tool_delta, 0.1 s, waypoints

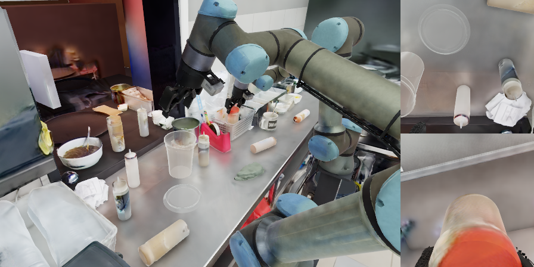R 187 599 1366, -17 96 24, -81 0 -59, 68. L -71 301 687, -37 88 28, -60 1 -80, 87. Camera 732, 0 48 88, 100 0 0

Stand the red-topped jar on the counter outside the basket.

R517495398500500500460
